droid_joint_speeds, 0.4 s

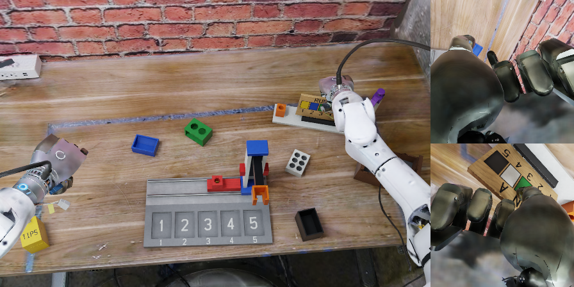R joints -7 -48 -58 -75 -35 -25 29, 738 -358 97, 16 -4 -99, -95 27 -16, 5, tips 5 -153 240, 4 -164 240, 12 -136 156, 36 -137 149, 50 -146 133. L joints 99 70 -44 -132 40 -11 -32, 482 324 269, 33 25 -91, 91 -33 24, 30, tips -41 151 228, -40 190 226, -16 150 130, 6 152 125, 21 164 111. Camera 27 31 1134, 50 -4 -87, -8 -100 0

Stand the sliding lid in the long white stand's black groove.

[0.01, 0.00, 0.00, 0.01, 0.00, 0.01, 0.00, 1.00, 0.000, 0.000, 0.000, 0.000, 0.000, 0.000, 0.000, 0.000, 0.000, 0.000, 0.000, 0.000, 0.000, 0.000, 0.000, 0.00, 0.00, 0.00, 0.00, 0.00, 0.00, 0.00, 0.67, 0.000, 0.000, 0.000, 0.000, 0.000, 0.000, 0.000, 0.000, 0.000, 0.000, 0.000, 0.000, 0.000, 0.000, 0.000]
